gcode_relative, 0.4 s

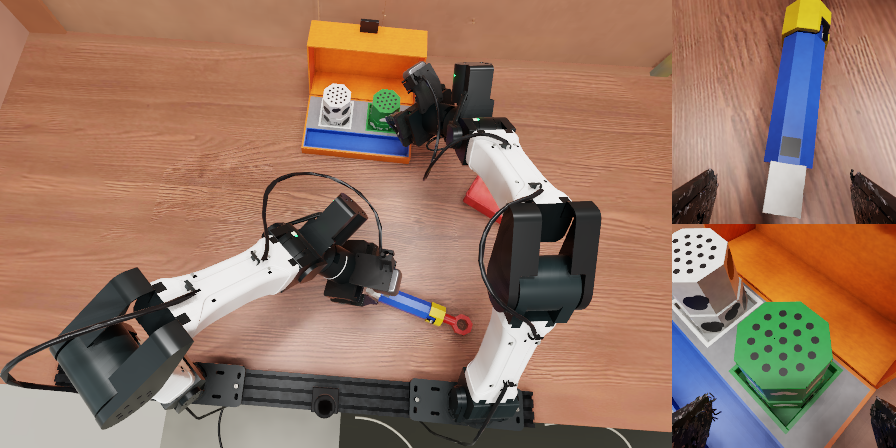R 539 -117 106, 57 51 -64, 66 -75 0, 76. L 193 -74 70, -14 -66 -74, -98 19 1, 63. Camera 56 -8 814, 32 2 -95, 7 -100 1

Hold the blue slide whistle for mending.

T1 G91 G1 X0.3 Y0.6 Z0.0 A0.0 B0.0 C0.0 S75.6
T2 G91 G1 X-0.6 Y-6.9 Z-7.7 A0.0 B0.1 C0.3 S61.8
